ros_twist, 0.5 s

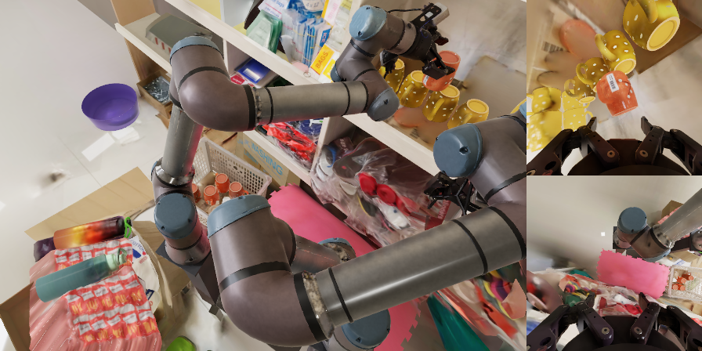R 253 -344 1077, 0 0 -100, -1 100 0, 88. L 669 -211 1179, 58 -70 -41, 81 48 33, 88. Camera -248 -144 1723, 49 28 -82, 49 -87 0

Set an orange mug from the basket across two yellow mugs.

right_twist: {linear: {x: 0.000, y: 0.000, z: 0.000}, angular: {x: 0.00, y: 0.00, z: 0.00}}
right_gripper: {position: 0.088}
left_twist: {linear: {x: -0.154, y: 0.179, z: -0.158}, angular: {x: 0.19, y: 0.15, z: -0.08}}
left_gripper: {position: 0.088}
